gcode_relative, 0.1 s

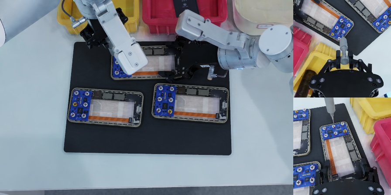R 523 33 24, 17 82 -54, 98 -20 1, 63. L 519 148 130, 2 0 -100, -58 81 -2, 15. Camera 154 -1 861, 32 9 -94, 4 -100 -8

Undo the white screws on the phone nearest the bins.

T1 G91 G1 X0.0 Y0.0 Z0.0 A0.0 B0.0 C0.0 S62.0
T2 G91 G1 X-0.6 Y-0.6 Z-1.3 A-0.1 B0.4 C-10.4 S0.0
